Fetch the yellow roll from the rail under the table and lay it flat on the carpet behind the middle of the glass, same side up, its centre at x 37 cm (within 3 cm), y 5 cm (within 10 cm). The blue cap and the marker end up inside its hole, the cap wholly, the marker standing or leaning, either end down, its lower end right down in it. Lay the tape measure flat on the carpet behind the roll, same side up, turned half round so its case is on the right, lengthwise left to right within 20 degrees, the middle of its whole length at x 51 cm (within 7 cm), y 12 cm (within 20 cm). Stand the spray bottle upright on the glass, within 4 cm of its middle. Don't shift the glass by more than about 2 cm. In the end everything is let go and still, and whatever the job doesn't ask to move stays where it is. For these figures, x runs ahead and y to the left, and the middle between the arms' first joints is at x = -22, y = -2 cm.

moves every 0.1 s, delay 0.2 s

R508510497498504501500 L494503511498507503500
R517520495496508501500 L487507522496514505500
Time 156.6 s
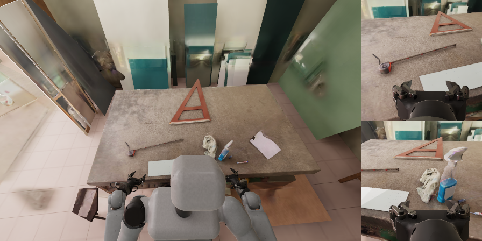C552 R583784351475557578596502530090e601718201 L420787345521560577597495478090e420741203

R522526493496511502500 L480508529496516507500
R521526493496511502500 L479510529496516508500e428480544
R521528492495511502500 L481510529495516508500e430472548
R521527492496511502500 L481512528493515509500
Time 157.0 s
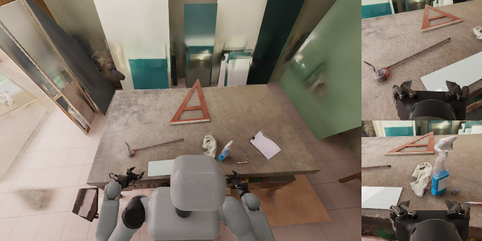C552 R589792349482560578598504519090e599720200 L416789354531565569591500459090e401740216

R522527492496511502500e497506501 L483510530493514509500
R522527492495511502500e499506502 L484509531493514509500
R521527492495511502494 L485508532492513509495e456451567
R520527492496511502494 L485509532492512510495e460434574
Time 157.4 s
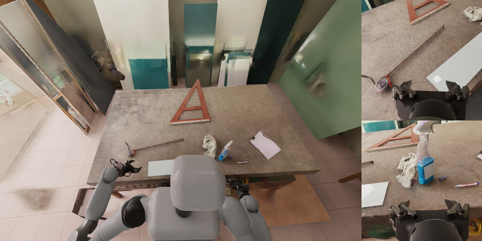C552 R597801346492564576600507504090e596723200 L411792364535574557581506442090e378731235

R520527492496511502488 L485510531492512511488
R521527492496511502491e501509504 L485511528491511511491
R512516496498506501494e507501504 L483508516494506509494e508412577
R511517495497506501491 L486512516493507509491e517457563
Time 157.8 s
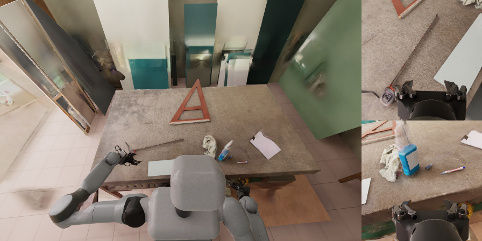C552 R607813342503569572599510486080e594728201 L408795380536584541566508425081e363699271

R517522493496509501492 L490515522491509509492
R521527491496511501487e500512506 L490508536492511511487
R521527491496511502491e502511507 L489509535492511511491
R520528491496510502487 L489510535492510511487
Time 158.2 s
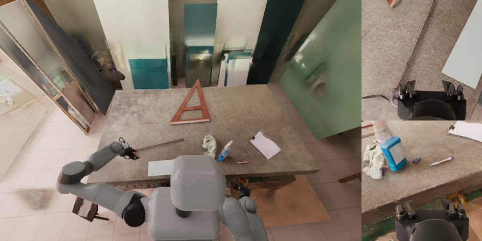C552 R614821339511573568596510474069e594732203 L403798389528592527555508417070e371674302

R521527493496511501491 L490509536493509511491
R520527492495512501487 L492510536493509511486
R519526493496511502491e506512511 L492511535493509511490
R511515497498507501495e513501509 L494507523496505507494
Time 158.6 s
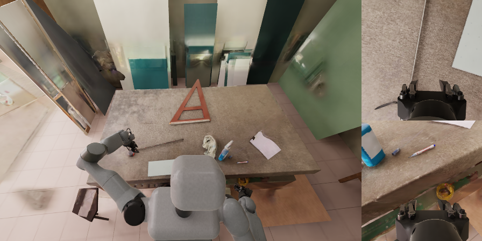C552 R623832335520577560591509459054e594737205 L401802402516598512540505409055e385672326

R511514496497505500500 L494509518498503506500
R511515496497506501500 L494513515497504506500
R512516495497506501500 L498514516496504505500
R507511498498504501500e510501507 L497509511498502503500
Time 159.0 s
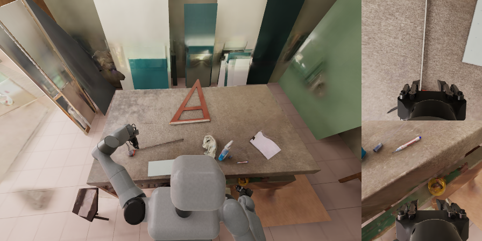C552 R629839332525580554585508449047e596740208 L399806411506600505532503405048e397677339

R506509498498504500500e513498507 L497508508499501502500e505513506
R507508498498503500500 L498508506
R505508498 L501509505500501501500
R505506499499502500500 L500507504
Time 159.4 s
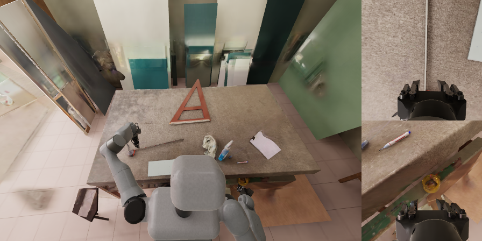C552 R632844331528582550581507443047e598742211 L398810415502600501529501404048e402683344

R504505499 L501506503499501501500
R503505499499502500500e510497505 L500506503
R503505498499503501500e512496505 L501506504
R504505498 L500505503500501501500
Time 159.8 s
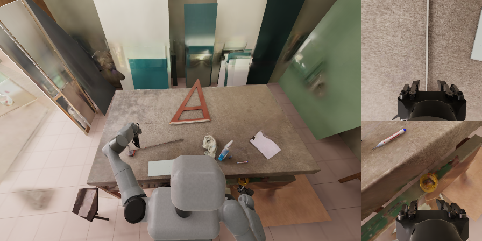C552 R634846330529583548580507440047e598743212 L398813416501600501528500404048e404686346

R504505497499501500500 L501504502
R502503498 L501502502
hold
hold
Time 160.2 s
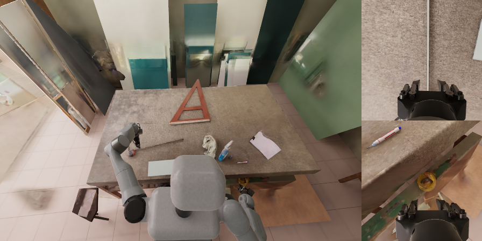C552 R635848330530583547578507438047e601742214 L398815417500600500527500404048e405688347

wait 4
R506512503500503499500 L500511500500500500493
R513523505501506499500 L500521499500500500493
R516529508502507500500 L500529498499500500486
R517531508502508500500 L500531500500500500489
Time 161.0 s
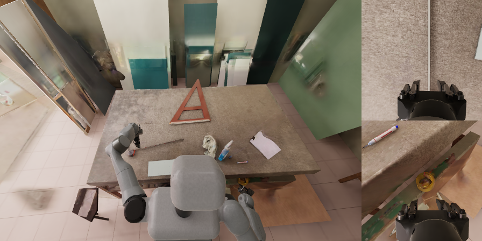C552 R637851330532583546577506436047e601744215 L398818417500600501527501404044e406691347

R517531509502508499500 L500528501500500500489
R515531509502508499500 L499524500500500500494
R515531509501508500500 L499514501500499500492
R515531510501508500500 L499507501500499500495
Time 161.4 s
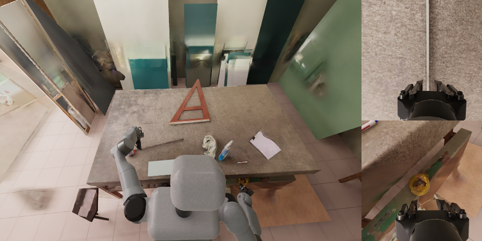C552 R645863333538581544569507428047e598754223 L398830417500600500526500404030e409700349

R517530511502508499500 L499502502501500500481
R515531510501508500500 L500501501500500500483
R515531510501508500500 L501500499500500500488
R516530513502508499500
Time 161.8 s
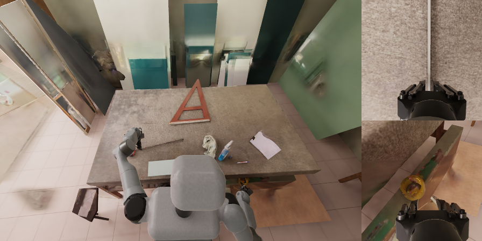C552 R651873336543580541562507422047e596762231 L398832417500600500527500404019e410704349

R515528517501507500500 L500499499500500500495
R514526521500506501500 L499499499500499500495
R514519527500504500500 L499492500
R513515527499502500500 L499485500
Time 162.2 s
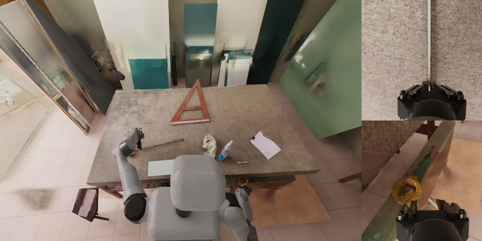C552 R658886339548580537553508415047e593770244 L398833417500600500526500404006e410704349

R508508519 L499487502
R504502509 L499486501
L500484499
L500481501
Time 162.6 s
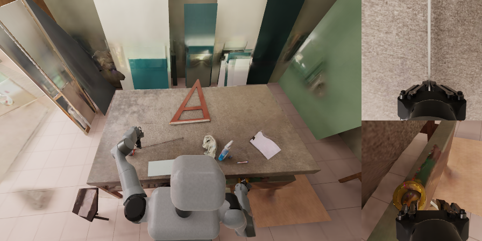C552 R663892349549580534549507413047e594774258 L398828417500600500527500404006e409700349

L500485500
L500492499
L499494499
L499493500
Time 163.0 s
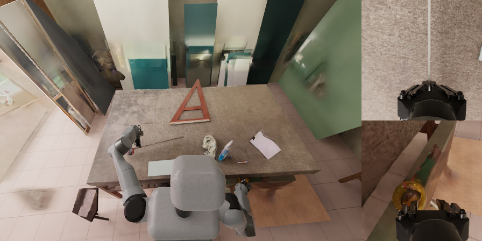C552 R663892348548580534549507413047e594774258 L398822417500600500527500404006e407694348

L499492501
L499493501
L499493500
L499493500
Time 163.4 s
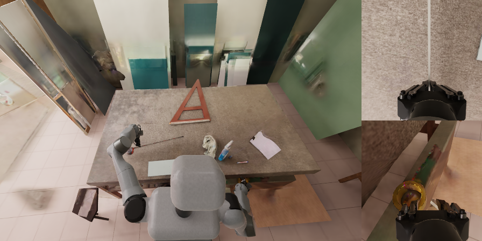C552 R663892349548580534549507413047e594774258 L398820417500600500527500404006e407693348

L499493500
L500496500
hold
hold
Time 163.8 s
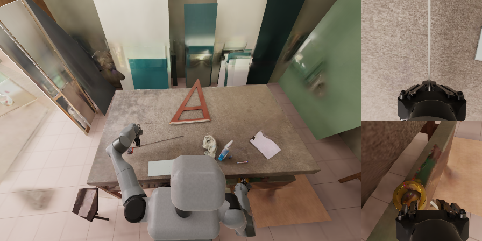C552 R663892349548580534549507413047e594774258 L398818417500600500527500404006e406691347

hold
R504507507 L503498500500507501496
R509515513 L507497500500514501496
R513521516500501500495 L513496501501518501496
R515525516500501500495 L514496500502519501496
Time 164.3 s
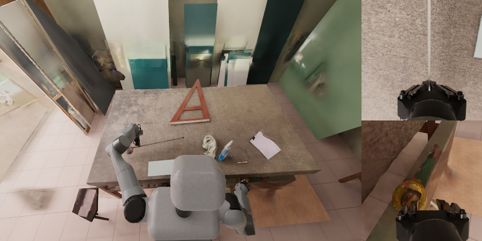C552 R664894350548580535550507413047e594774262 L398817417499600500521500402006e406689347

R514524513 L514496499501519501496
R513520510 L514497498501519501496
R509512506500501500495 L514497500501519501496
R504506503500501500495 L514496499501519501496
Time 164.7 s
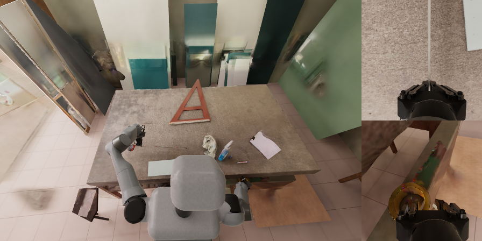C552 R670904355549580535550508413043e594775278 L403816417497600503493503400006e408685348

R501503501500500500484 L514496500501520502496
R500501500499500501487 L514496499501520502496
R500500500500500500480 L514496499501519501496
R501499501500500500486 L513496498500519501496e501492499
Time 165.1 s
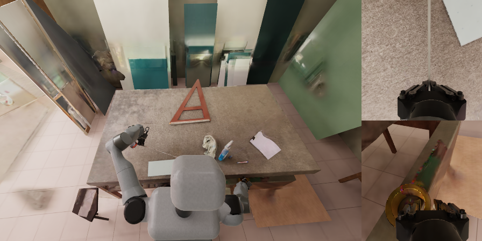C552 R671907356549580535549508413031e594774287 L408814417496600506465504406006e410680348

R499500500500500500489 L513496499500519502496
R499500500500500500493 L517496501501519501496
R499501500500500500488 L516495501501520501496
R499501499500500500489 L514496499500519502496
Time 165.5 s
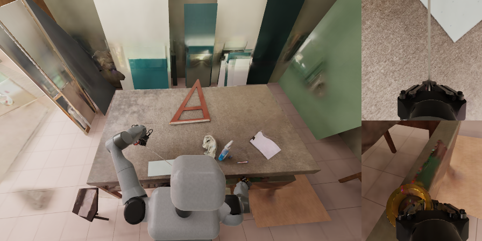C552 R672906357549580534549507413019e594773287 L412813417495600508440503420006e411677348

R498496498500500500489 L514496499500519503496
R497490496 L516497500501519503496
R494482491501498501490 L515497500501519503496
R492477488502497501490 L514497499500519503496
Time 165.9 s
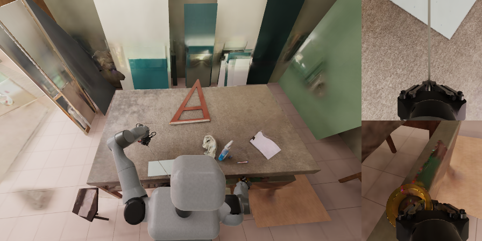C552 R671906357549580534549507413018e594774286 L417811417494599510422502438006e414673349

R491473482502492501490 L513497500500518502496e503495500
R488473479502488502490 L513497501501516502496e501496499
R491478480501490502490 L511498501501511501496
R490479479500491502490e507487459 L511498501500512501496
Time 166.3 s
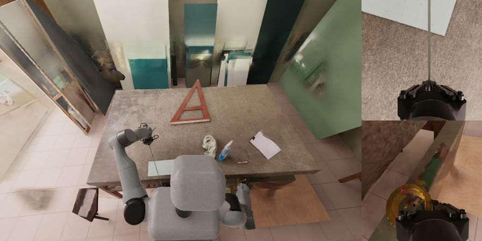C552 R666898354545581539554510416017e596774267 L422810417492599513408498462006e417670349

R485475482500490503490e507484459 L512497502500515502496
R489479482499492502490 L510497501501512502496
R488479482499492502490 L510498500501512502496
R483476483499491503490 L510498501500514503496
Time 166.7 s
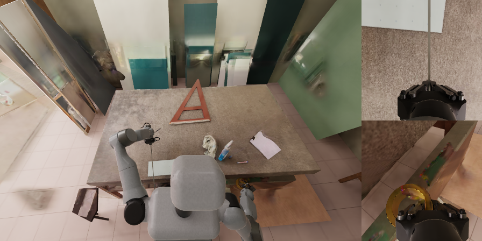C552 R660889346535582545565514425017e599768248 L426809418493599516402496481006e419669349

R487480484499493502490 L509498501500512502496
R487480485499493502490 L509497501500512501496e497499499
R482476485498491503490 L508497501500513502496e496500498
R485478486498492502490 L511498502500511501496
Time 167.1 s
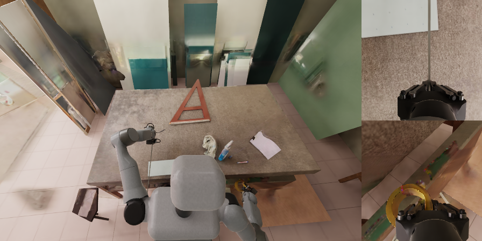C552 R652880339525584548573516433017e603760236 L430808419492598518400492501006e421667349

R484477487499492502490 L511498502500512501496
R480475487499491503490 L510498502500513502496
R481475487498492502490 L508498501500512502496
R481475490498492502490 L508498501500512502496
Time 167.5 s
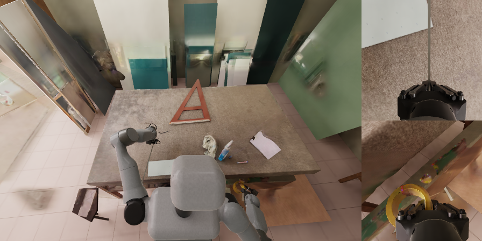C552 R644871334516586548580518442017e606751227 L433808420493598520402489519006e421667349

R478473493499491503490e521466490 L508498502499512502496
R478472493499490502490e525462493 L509498503499513502496
R488483494498493500490 L505498503500507501496e497501500
R486483497499493501490 L504498503500507501496e496502499
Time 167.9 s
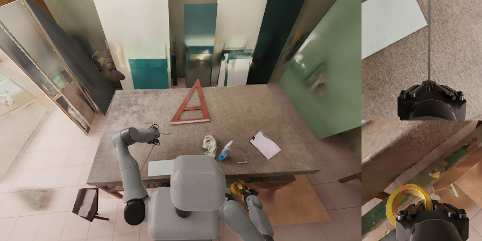C552 R635861331507587548585520451017e611741222 L437807420494598520408487537006e423666350

R480476500499492502490 L507500503500510501496
R476472501499491502490e521466502 L510500504500512502496
R485481501500494501490e521471507 L507500503500508501496
R485483501499492501490 L506500504500508501496
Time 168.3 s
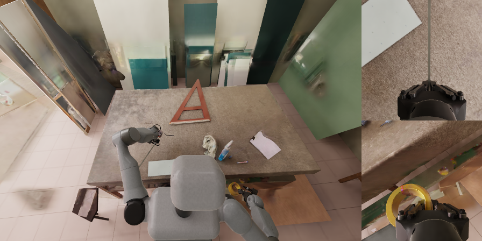C552 R627853330500588547589522460017e616732220 L439807421495598521414485549006e424666350

R479478503499492502490 L507501505500511502496
R477474507500492502490 L510501506500512502496
R476475508500491501490e518473512 L511502507500513502496e502506503
R475476509500491501490e521470517 L512503509500515503496e501508503
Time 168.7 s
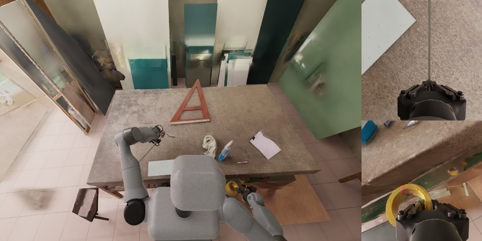C552 R620846330494589546592523468017e621723221 L441807422495598521422483560006e426666351

R480482507500492501490 L511503507500511501496
R480482509500493501490 L514505510500513501496
R477480511500493501490e514482517 L517507514500517503496
R472477517501492501490e517479523 L521510518501519503496
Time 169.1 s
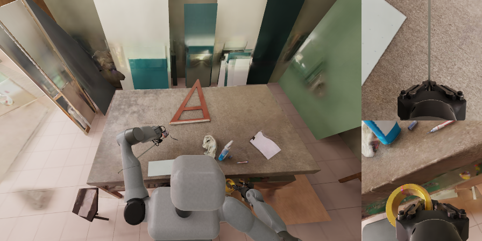C552 R610836334486588545594525479017e628714226 L446808425497598522437481575006e428669352

R473480515500491501490 L521512520501519502496e507523508
R472481516500491501490 L520515521500518502496e504529508
R473481519501492501490e514488526 L524517522500516501496
R471482522501493501490e516487533 L524518524500515501496
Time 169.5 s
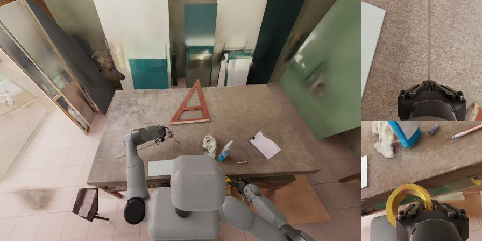C552 R600828339480588543596527489017e633708233 L454813432499597523462479590006e435676355

R471485519500492500490 L522519523500514501496
R470487520501493500490 L516521522499513503496e516543505
R472487523502494500490 L515522520498513504496e517548503
R481491515501495500490e509491529 L512513515499507501496
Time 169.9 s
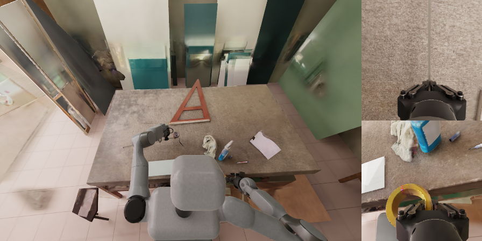C552 R589822346475588541596528498017e638705244 L464821439502598521484480597006e442689358

R484493514501496500490e508489529 L506512509500503500496
R484496511500496499490 L501514506499502501496
R483496511500496499490 L502517502498502502496
R486496510 L502512503
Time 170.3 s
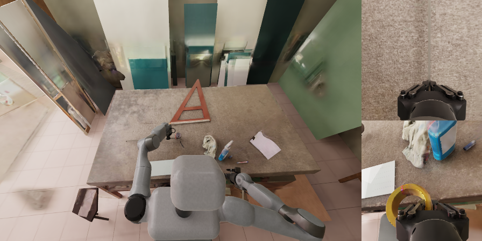C552 R583819352473587541596528503017e641703253 L467826444501598519494481598006e446701359

R489496509501498500490 L500504504e497512498
R490497508 L499500502e494506499
R492498507500498500490 L502499500
R493498506 L501500500
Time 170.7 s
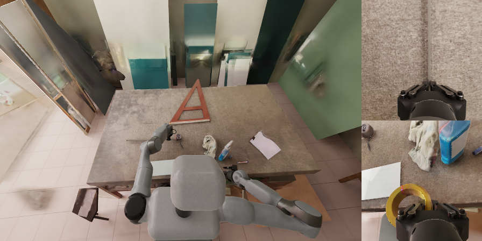C552 R577818356472587540596527506017e643701262 L468832444499598518497482598006e449709358

R495498506
R496498505
R495498505501499500490
R495498505
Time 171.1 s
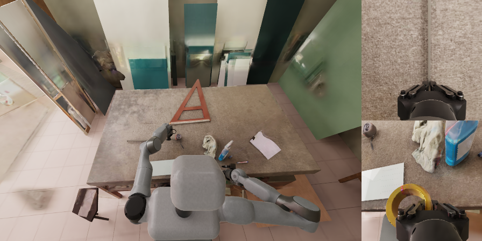C552 R574817357472587540596528508017e643701266 L468832444500598517496483598006e448709358

R497499504 Le495504499
R499499503 Le495504499
R500499502
R500499502
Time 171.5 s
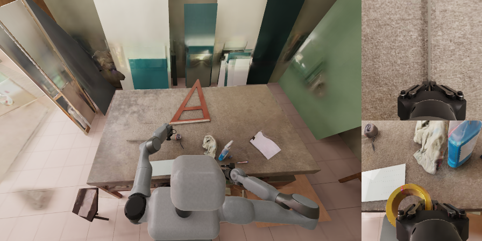C552 R573817359471587540596527509017e643700269 L468832444499598518497482598006e447710358

hold
hold
hold
hold
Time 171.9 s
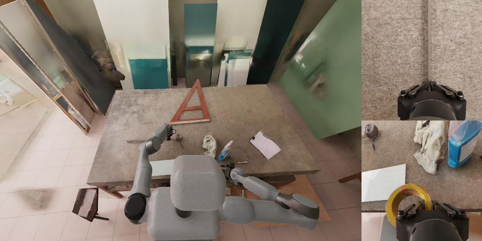C552 R573817359471587540596527509017e643700269 L468832444500598517496483598006e447710358

hold
hold
hold
hold
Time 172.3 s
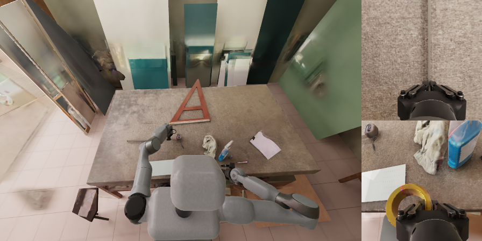C552 R573817359471587540596527509017e643700270 L468832444500598517496483598006e447710358

hold
R490499507500499500490 L500500500500500500517
R481498514501498499490 L500500500500500500517
R474498519501496498490 L500485498500500500513
R471499519501496498490 L500471495
R481501511501496499490 L502477497
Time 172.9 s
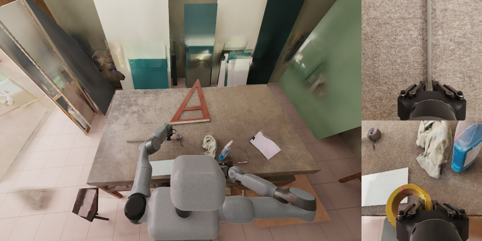C552 R569816363471587541596527509017e643698278 L468831444500598517496483598019e446709358

R481502509500497499490 L497482489499501499500
R479502514500498498490 L490480481497501498500e470474497
R480500511501497498490 L490481488e473482496
R479500512501497499490 L490488486498500498500
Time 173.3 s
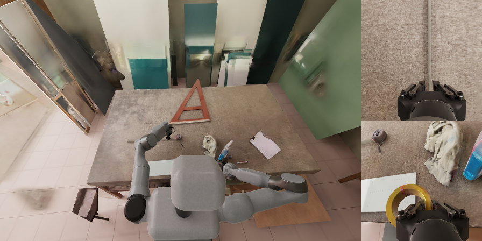C552 R560816370472587541596526512017e641694295 L466821442500599517496483598021e440698358

R475502515500498499490 L486493477497501499500
R470500521502498498490 L475490477497501500500
R468501520502497498490 L476491476496501500500
R467502517501497498490 L478494475496501500500
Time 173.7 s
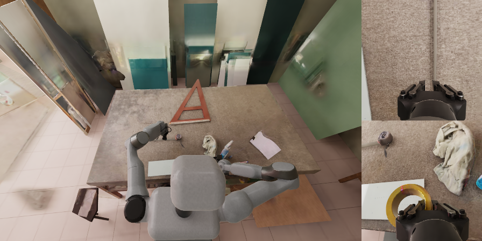C552 R552816377472586543596524514017e635692310 L459815436502599514496486599021e429690356

R468502519501498498490 L477494475497501500500
R467501519502498498490 L477494474497501500500e475486488
R468501519502498498490 L477494474497500500500
R467502518502498498490 L478494474497500499500
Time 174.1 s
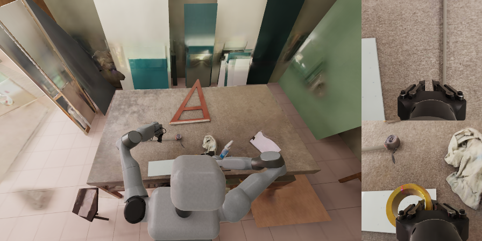C552 R542816384474586544596521516017e627692324 L450812428502599510496490599021e421684353

R468502520 L477493475497501500500
R467503519502499498490 L476494475
R468502520502500498490 L478494474497500500500
R466503517502499498490 L478494473497500500500
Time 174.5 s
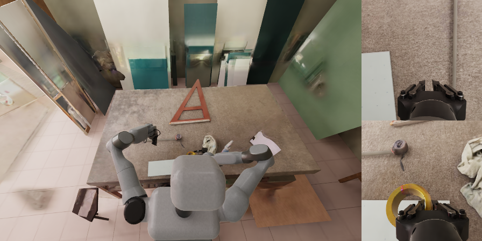C552 R529816394476585546597518517017e615694337 L438809418501600507496493600021e410678348

R467502519502499498490 L478493475
R467503518502499498490 L478493474498501500500
R467502519503500498490 L477494474497501500500e487486486
R467502518 L477494474e488486485
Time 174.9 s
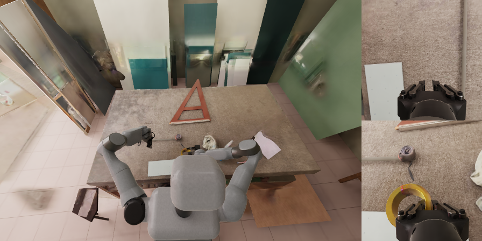C552 R517817402479585549597514517017e603696347 L428806408501600504496496600021e402673341

R466502517502500498490 L477494474498500500500
R468501519503500497490 L478494475
R465502517502500498490 L480494476498500500500
R466501517502500498490 L490497485
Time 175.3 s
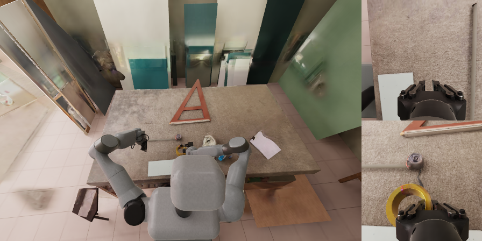C552 R505817411482583552598510517017e590699353 L418803399501600502497498600021e396668335

R466501518502500498490 L499499494
R466503517502500498490e468517506 L502500498
R468504517503501498490e469521504
R479505508
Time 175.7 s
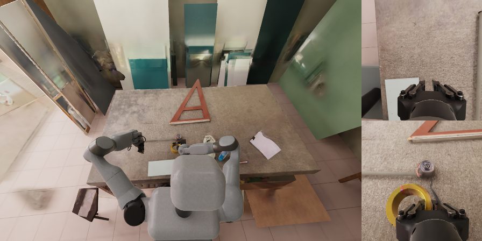C552 R493817419486582555598507516017e577703358 L413802394500600500496500600021e393666331

R483510505
R486514507501500498490
R486515507
R489510502e491520497
